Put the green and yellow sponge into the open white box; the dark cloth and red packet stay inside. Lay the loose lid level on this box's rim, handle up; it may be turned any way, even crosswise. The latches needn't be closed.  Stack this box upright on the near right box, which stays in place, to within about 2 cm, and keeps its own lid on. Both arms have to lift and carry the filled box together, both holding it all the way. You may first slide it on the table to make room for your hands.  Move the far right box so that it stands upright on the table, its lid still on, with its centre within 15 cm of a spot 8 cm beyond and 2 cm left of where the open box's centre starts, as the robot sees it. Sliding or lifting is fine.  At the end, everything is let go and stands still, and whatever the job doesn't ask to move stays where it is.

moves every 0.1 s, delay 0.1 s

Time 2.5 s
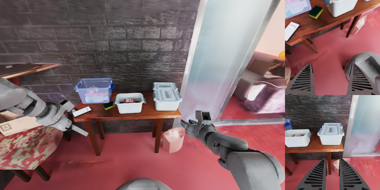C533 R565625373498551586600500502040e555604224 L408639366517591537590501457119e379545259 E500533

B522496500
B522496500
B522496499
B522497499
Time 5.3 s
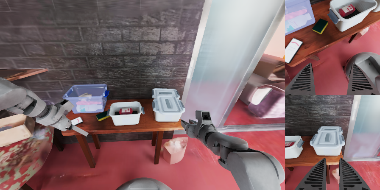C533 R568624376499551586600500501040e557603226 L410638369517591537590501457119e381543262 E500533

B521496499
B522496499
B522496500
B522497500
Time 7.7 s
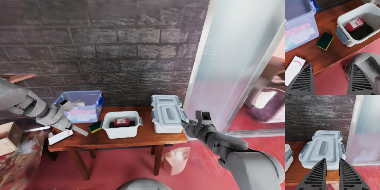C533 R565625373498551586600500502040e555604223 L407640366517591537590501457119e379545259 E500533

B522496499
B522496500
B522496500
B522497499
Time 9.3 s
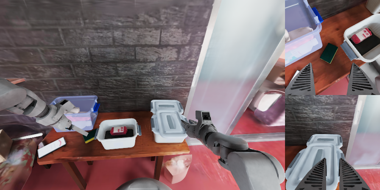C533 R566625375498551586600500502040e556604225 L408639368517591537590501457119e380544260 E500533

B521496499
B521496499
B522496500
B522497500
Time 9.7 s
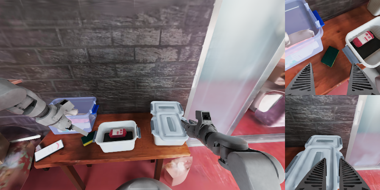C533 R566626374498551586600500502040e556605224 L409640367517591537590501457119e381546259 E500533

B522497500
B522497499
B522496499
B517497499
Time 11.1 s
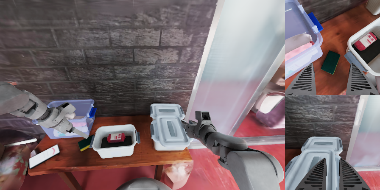C532 R565620373497553585600501503037e557597224 L409641362521592533585499447106e382536259 E500533

R501514502497500499493 L499534511502522501484
R501514502497499499500 L501530515503522500490e508524519
R501510502 L504523512502517499490e508524515
R501507501 L508519507501512498500
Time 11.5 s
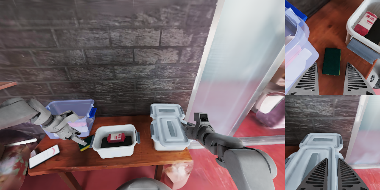C532 R565624374497556583600500504029e558597225 L407654364528592527568501427088e383540264 E500533

R501504501 L504509506501506499500
L502502504
hold
hold
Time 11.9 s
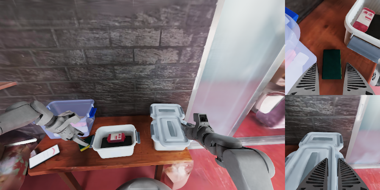C532 R566626374497556583600500504029e558597226 L409657366531591526563501422085e385544268 E500533

hold
L502507501
L503513502
L504518503
L503520504
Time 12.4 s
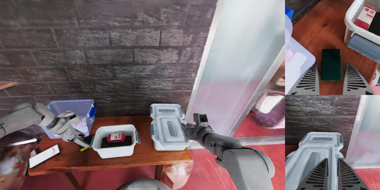C532 R566626374497556583600500504029e558597226 L409660366531592525562500422085e386546269 E500533

L503518504
L503515504
L502508503501500500466
L501503502501500501466
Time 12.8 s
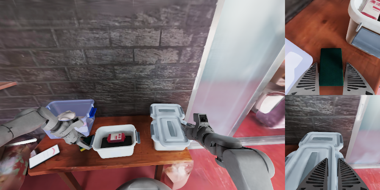C532 R566626374497556583600500504029e558597226 L411667367531592525562500422068e388549271 E500533

L499501501501500501484
L499501499500499500490
L498501499500499500490
L499500499500499500490
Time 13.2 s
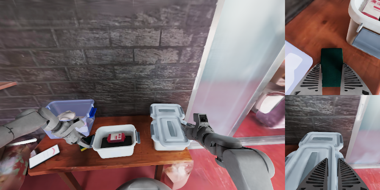C532 R566626374497556583600500504029e558597226 L411667368531591526562501422063e388550271 E500533

hold
hold
hold
hold
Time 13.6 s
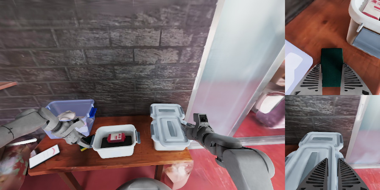C532 R566626374497556583600500504029e558597226 L411667368531591526563501422063e387548270 E500533

L497488498
L495475497
L492455494
L489443491
L485437489
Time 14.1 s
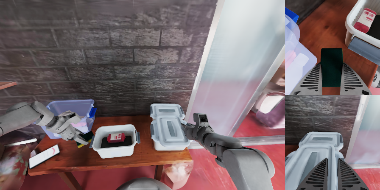C532 R566626374497556583600500504029e558597226 L409654367531591527563501422062e385542267 E500533

L485437488
L507450488499502501490e495477485
L529463489499504501490e498491489
L554487486498505500490
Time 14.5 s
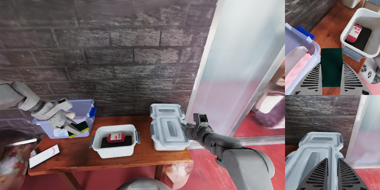C532 R566626374497556583600500504029e558597226 L410629363531591526562502421062e381531261 E500533

L564497491499505500490
L569498495501505500490
L569495499502505500490
L570496499501505500490e511528524
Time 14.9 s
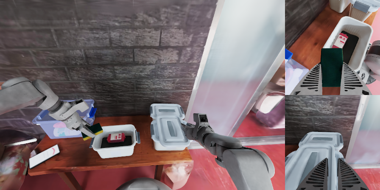C532 R566626374497556583600500504029e558597226 L436630359532592522557500418062e383537265 E500533

L571493501502505499490
R501507499499501500500 L562499502502504498490
R501515499 L549509503502503499490
R500515499 L530523503
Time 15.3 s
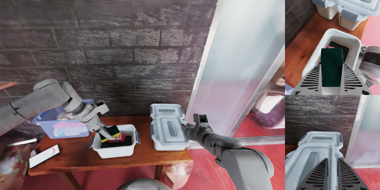C532 R566628374497556583600500503029e558597225 L458633358533592521553501415062e388547273 E500533

R499511499 L517532503
R498508500 L507534501
R498508500 L505530500e504509499
R498506499500500501471 L503517501500501499515e501502501
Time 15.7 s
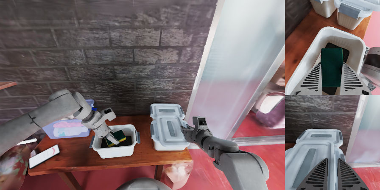C532 R566631375497556583600500503029e558597224 L462645359533592522552501415062e391553275 E500533

R498505498499500501471 L502504501500501499515
R499505497499500500489 L501498503501501500511
R499505497499500500492 L502498502
R499505497499500500492 L502498502
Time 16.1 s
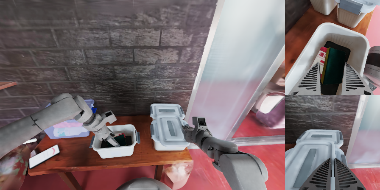C532 R566631375497555583600500503009e558597223 L462647358533592521552501415075e391553275 E500533

R499505498499500500492 L502497502
R499505498 L502498502
R499504498 L502498501
R499504497
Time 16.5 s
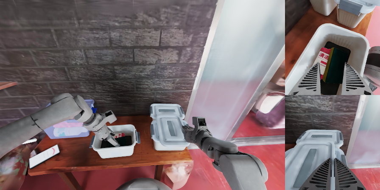C532 R566631375497555583600500503009e558597223 L462646359534592522552501414075e391553275 E500533

R499504497
R499504498
R499504498
R499505498
R499505498
R499504498
R499504497
R499504497
R499504498
R499504498
R499505498
R500493498 L500489500
R500482499 L500477500
R496472501 L495460500501497499485
R492467503 L491450499502495498485
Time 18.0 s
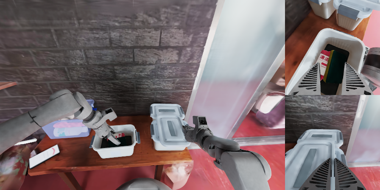C532 R566627374497557582600500503009e557597225 L463636360535591524552502415068e390551273 E500533

R483478502 L487470495503492497489
R478489501 L485493493504489496500
R475496499500499500492 L485508487503488496494
R476497498 L488510484502489495500e496517461
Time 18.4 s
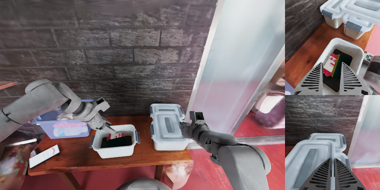C532 R559623373497557582600500504009e555597227 L457625362535587536562507422056e387552264 E500533

R461498497501499500492 L483510485505484492493e500526444
R445499496501498501492 L476509489509479491495
R438502494 L480516481508478488493
R441502494501499500492 L480513483509477488495
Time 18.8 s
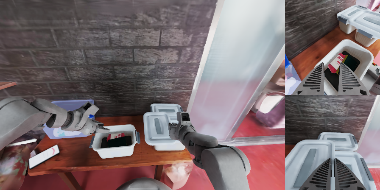C532 R538623371495557582600500506009e549595223 L447624361531575558583509445046e390564241 E500533

R465500497e491496494 L489511487505486493492e520521452
R490499499e503501500 L500509490500496497495e506504482
R475499499501499500492 L490502497504491495500
R476497500e496499501 L488500499505491496500e516510472
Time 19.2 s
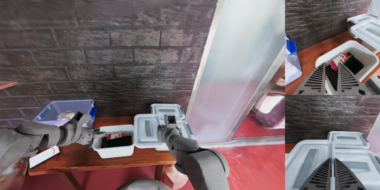C532 R527625369495557582600499507009e545593221 L442625359527568568591506459038e397572225 E500533

R487496501e501501503 L496505495501495497500e509505484
R500495503e507504506 L499502498e501500496
R476496500 L488500498505490496500
R477496501e496500503 L488500498505490496495e519508473
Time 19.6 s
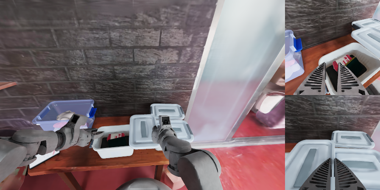C532 R522625368494557582600500508009e546594221 L440626358524565572594504465038e401575219 E500533

R486496502e502502505 L495504495501496497495e510504485
R476497501501499500492 L487500498505490496500
R476497500e497500504 L487500499506490496500e521506476
R486496501e502502505 L496504496502495497500e511502486
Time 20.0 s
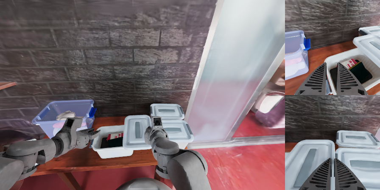C532 R513626367493557582600500509009e545593222 L436625358518559579597501477033e408578210 E500533

R500495504e507504506 L499503498e501500498
R474497500 L487502498504490496500
R475497500e496500504 L487502498504490496495e521504481
R486496501e503503506 L494504496501495498495e511501489
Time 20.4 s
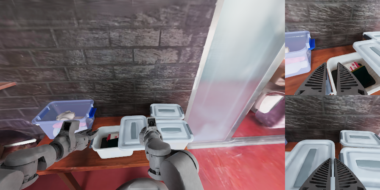C532 R504626365492557581600500510009e545594223 L433625357512554583599497487031e414579205 E500533

R501494504e509505507 L498503498e502499497
R475497500501498500492 L487501498505490496500
R474497500e495500505 L487501498505491496500e522503482
R487496501e500501505 L492505496502495498500e511500490
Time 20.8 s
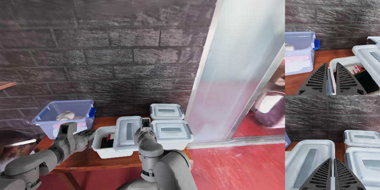C532 R500627365491557581599500511009e545594225 L431625357508550586600495494028e419580201 E500533

R499494503e506503506 L497503498e501499498
R474497500 L486502497505490496500
R473496500e493499505 L486502497504490496500e522503487
R486495501e500501506 L492505496501495498500e511501493
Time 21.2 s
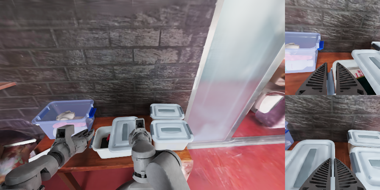C532 R492627364491558581599500511009e544595227 L427625357501545589599491504028e425581197 E500533

R480496501 L490503498503494498500
R479497500e497500506 L491502498503494498500e513501494
R489496502e503502507 L495504497500497499500e507500496
R480496501501499501492 L490503497502494498500
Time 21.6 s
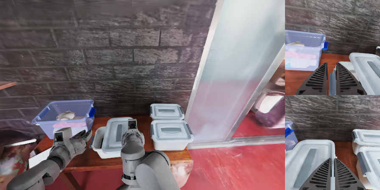C532 R488627364491557581599500511009e542594229 L425625357497542591599488508028e430581195 E500533

R474506499 L491503498502494498500
R479513500 L495504497501497499500
R492513502 L498503498
R495509502 L499503498
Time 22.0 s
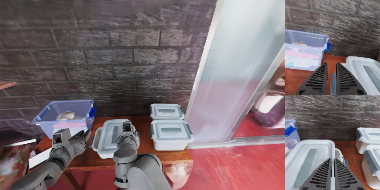C532 R481633363490558581599501512009e542595230 L423624356493540592598486513028e433582194 E500533

R499502502502499500514 L500503498
R499500501501499500511 L500503498
R499500500500500499510 L500503499
R497500499
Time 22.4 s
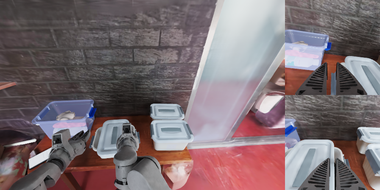C532 R481633363490556582599501512017e543595230 L423625356493540591598486513028e433581194 E500533

R497500499
R498500499
R500491499501499501500 L508505501
R502483500 L517510502
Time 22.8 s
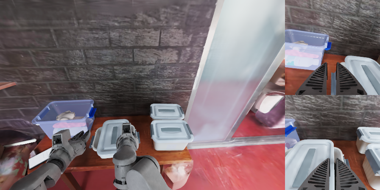C532 R481632363490556582599500512018e543595229 L424626356494540591598486513028e434582194 E500533

R514488503502499506506e508500487 L517513502
R526497506503500510506e519502479 L515512502
R528503503503501510507 L508507501
R522503502502501508500
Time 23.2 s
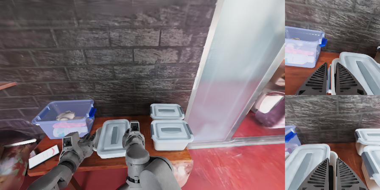C532 R488630365484552584599511513024e548595226 L431631357494540591598486513028e435583194 E500533

R513501501501500504500 L498499501
R505499500 L498499501
L498499501
hold
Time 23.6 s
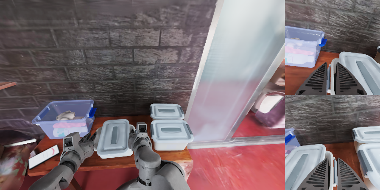C532 R491630365482551584598514513026e552596223 L431630357494540591598486513028e436583195 E500533

R500498501
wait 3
R500508501501501501500 L500508499
R500516502502501501500 L501516498
R500520500 L503518498
R498518499 L503516499500500499500
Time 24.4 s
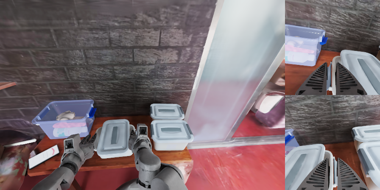C532 R492635366482549585598515512026e553596223 L431635356493541591598487514028e436583195 E500533

R497516499 L503514500
R496515498 L504513501
R497509498501499499474 L503507501500500500472
R497504498501499499474 L502501501500500500471
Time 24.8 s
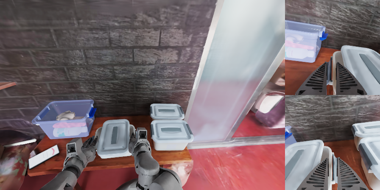C532 R491639366482549585598516512021e554596222 L431640356493541591598486514023e437584196 E500533

R501503499500500499485 L499500500500500501482
R501503499500500499485 L499500500500500501483
R501503499500500499485 L499500500500500500483
R501503499
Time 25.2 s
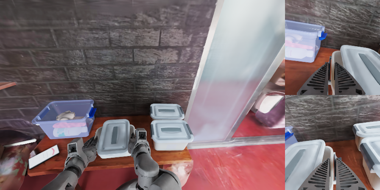C532 R490639366481548585598516513016e554596222 L432640357493541591598486514017e437584196 E500533

R501503499
R501503499
R501503499
R501503499
R501503499
R502503499
R502503499
R501503499
R501503499
R502503499
R502503499
R501503499
R503493500 L500491501
R504484501 L501481503
R511470507500502499490 L508467511500501500490
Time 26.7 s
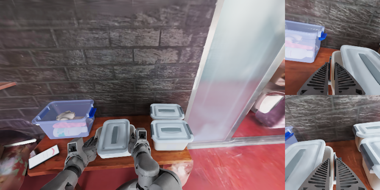C532 R491636366481549585598515513016e554596223 L433637357493541591598486513017e437585197 E500533

R517462513500503499490 L514460517500502500490
R522455518500503499490 L519453523501503500490
R524453519500504499490 L521451525501504500490
R528453518501504499490 L525451525502504500490
